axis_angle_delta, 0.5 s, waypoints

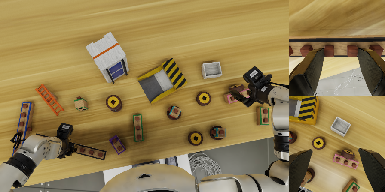R 249 -329 187, 51 22 -83, 46 -88 5, 68. L 166 244 56, 0 -1 -100, -41 -91 1, 45. Camera 126 -11 894, 19 -4 -98, -18 -98 0

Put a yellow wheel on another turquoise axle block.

right position: -0.1 1.9 -3.3; rotation: -0.47 0.06 0.88 34.5; gripper: 6.8
left position: 1.9 -3.6 8.9; rotation: -0.46 -0.20 -0.86 33.9; gripper: 0.0
